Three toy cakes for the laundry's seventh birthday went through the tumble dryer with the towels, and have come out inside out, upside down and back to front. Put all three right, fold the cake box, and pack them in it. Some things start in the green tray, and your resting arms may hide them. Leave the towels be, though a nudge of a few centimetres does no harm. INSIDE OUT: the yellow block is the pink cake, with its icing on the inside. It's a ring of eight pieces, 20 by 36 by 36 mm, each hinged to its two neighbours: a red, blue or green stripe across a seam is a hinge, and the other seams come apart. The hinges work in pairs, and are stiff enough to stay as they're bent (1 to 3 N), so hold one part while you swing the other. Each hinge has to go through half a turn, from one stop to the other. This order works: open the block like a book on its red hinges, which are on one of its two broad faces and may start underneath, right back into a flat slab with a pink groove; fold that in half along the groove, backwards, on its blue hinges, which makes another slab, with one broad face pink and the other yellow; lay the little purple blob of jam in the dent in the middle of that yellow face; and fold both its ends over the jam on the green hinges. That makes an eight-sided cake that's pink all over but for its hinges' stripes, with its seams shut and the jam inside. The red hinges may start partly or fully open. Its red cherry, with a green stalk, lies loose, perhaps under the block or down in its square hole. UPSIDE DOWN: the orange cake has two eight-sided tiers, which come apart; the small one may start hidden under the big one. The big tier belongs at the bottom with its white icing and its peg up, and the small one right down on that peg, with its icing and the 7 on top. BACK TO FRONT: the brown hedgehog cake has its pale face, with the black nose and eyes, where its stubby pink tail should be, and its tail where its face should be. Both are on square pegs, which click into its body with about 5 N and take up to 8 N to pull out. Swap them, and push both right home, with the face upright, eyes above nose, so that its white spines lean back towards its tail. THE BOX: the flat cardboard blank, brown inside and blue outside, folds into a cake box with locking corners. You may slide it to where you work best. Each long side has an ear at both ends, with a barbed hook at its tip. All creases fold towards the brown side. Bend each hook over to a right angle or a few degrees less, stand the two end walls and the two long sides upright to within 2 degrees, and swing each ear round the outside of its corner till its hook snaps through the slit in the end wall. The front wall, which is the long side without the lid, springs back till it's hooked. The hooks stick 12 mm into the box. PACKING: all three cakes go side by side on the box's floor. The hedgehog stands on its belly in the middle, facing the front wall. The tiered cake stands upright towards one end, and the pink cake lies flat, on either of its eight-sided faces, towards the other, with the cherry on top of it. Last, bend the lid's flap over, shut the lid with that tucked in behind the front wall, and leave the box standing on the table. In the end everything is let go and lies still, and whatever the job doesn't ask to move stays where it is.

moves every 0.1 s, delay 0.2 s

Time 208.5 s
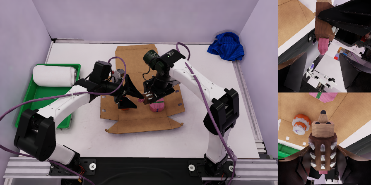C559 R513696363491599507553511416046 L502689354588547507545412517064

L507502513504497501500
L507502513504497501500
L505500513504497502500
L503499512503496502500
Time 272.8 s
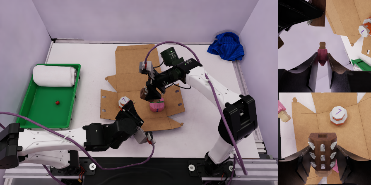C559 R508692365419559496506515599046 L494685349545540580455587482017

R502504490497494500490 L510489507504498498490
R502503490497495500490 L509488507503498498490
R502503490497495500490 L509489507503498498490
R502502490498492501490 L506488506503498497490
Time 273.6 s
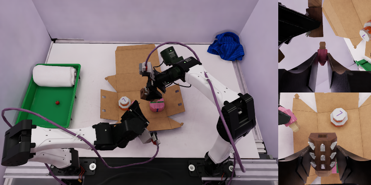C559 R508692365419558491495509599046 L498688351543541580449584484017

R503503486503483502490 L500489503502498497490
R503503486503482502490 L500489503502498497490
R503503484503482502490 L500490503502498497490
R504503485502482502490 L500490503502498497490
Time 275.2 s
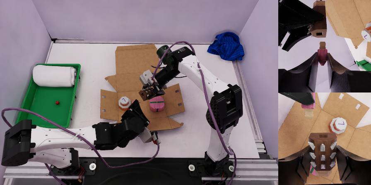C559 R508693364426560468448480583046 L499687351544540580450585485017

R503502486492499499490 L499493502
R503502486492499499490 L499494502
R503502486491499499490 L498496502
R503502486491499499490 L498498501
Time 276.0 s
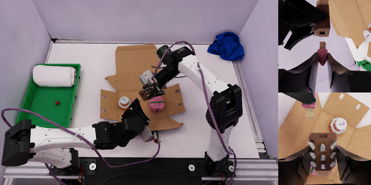C559 R508693364427560468447480582046 L499685351544539581451586485017

R503501486491500499490
R503501485491500499490
R503501485491500499490
R503501486492500499490
R503501486492500499490
R503501485491500499490
R503501485491500499490
R503501485491500499490
R503501485491500499490
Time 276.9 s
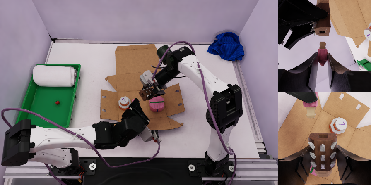C559 R508693364427560468447480582046 L499685351543539582451586485017

R503501485491500499490
R503501485491500499490
R503501485491500499490
R503501485491500499490
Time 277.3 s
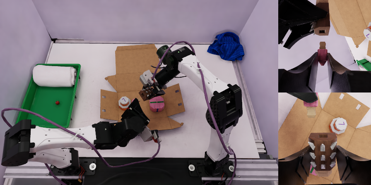C559 R508693364427560468447480582046 L499685351543539582451586485017

R503502486492500499490
R503502489493500499490
R502503492495500499490
R502503494496500499490
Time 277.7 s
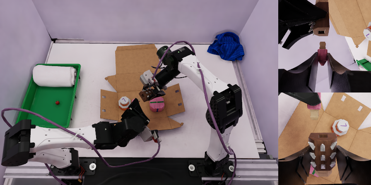C559 R508692363427559466447482583046 L498685351543539582451586485017

R502503495497500499490
R502504495
R502504496
R502504496
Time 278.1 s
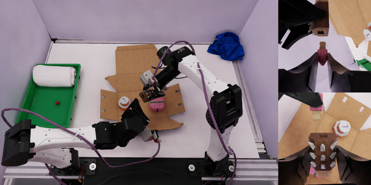C559 R508692362426558465447483583046 L498685351543539582451586485017

R502504496
R502504496
R502504496
R502504496
R501503497
R501501498
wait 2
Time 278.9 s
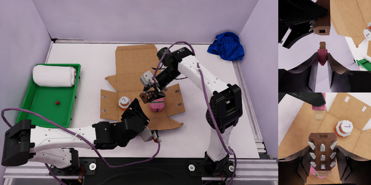C559 R508693361427558464447485583046 L498685351543539582451586485017

L503501503
L505502506
L507503507
L508504509
L508503509
L509502509
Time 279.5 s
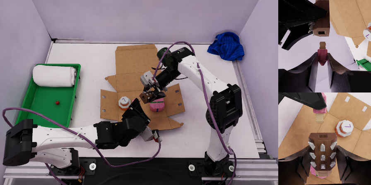C559 R509693361427558464447486584046 L499686352542539582451585484017

L509500507
L508499505
L507498504
L506498503
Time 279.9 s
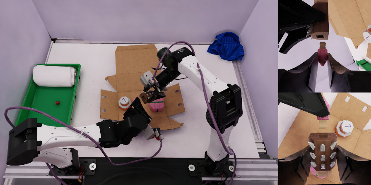C559 R509693361427558464447486584046 L500687354541539582451585484017

L505499503
L505500503
L505500502
L504500502
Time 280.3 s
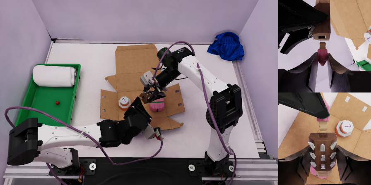C559 R509693361427558464447486584046 L501687354542539582451586484017

L504500502
L504499502
L504500502
L504500502
L504500502
L504500502
L504500502
L504500502
L503500502
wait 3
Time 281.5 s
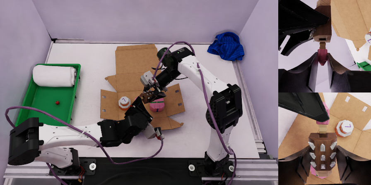C559 R509693361427558464447486584046 L502687355543539582451586484017

hold
R499499499 L503501502
R498498499500500501490 L506503504
R497497498 L508505506
R497496497499499502490 L509506507
R497497498 L506503505
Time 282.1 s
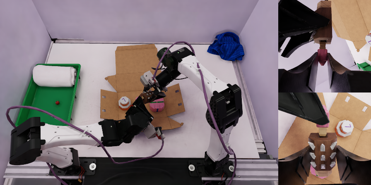C559 R508693361427558463447486584046 L503688356543539581451586485017

R497496497 L506502504
R495495496 L506502505
R495495496 L506503505
R494494495499498503490 L507504505
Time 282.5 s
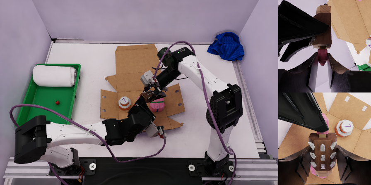C559 R509693361427557464448486584046 L505689357543539582451586485017

R494494495499498503490 L507504505
R493494494499498503490 L507504505
R493494493499498503490 L505504504
R491493492499497503490 L504503503
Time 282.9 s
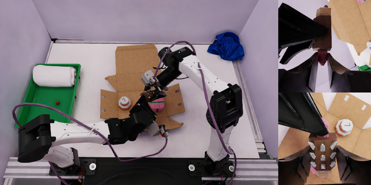C559 R510693362426557465449486585046 L506689359542538582452586485017

R490493491499497503490 L503503502
R491493490499497503490 L503503501
R491493490499497503490 L503503501
R491493490499497503490 L503503501
R491493490499497503490 L503503501
R491493490499497503490 L503503501
R491494490499497503490 L503503501
R491494490498497503490 L503503500
R492494490498497503490 L503503500
R492494490498497503490 L503503500
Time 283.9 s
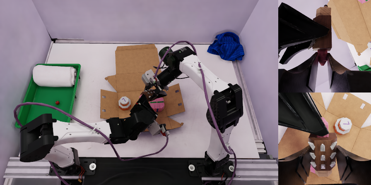C559 R510693363426558465449485585046 L507690359541538583451586485017

R492494490498497503490 L503503500
R492494490498497503490 L500501499500501500540
R492494490498497503490 L497499497500500500540
R492494490498497503490 L489494491500500500539
R498496497 L481487485500500500507
R498497498497504500490 L472480478
R501499503496509498490 L463477473
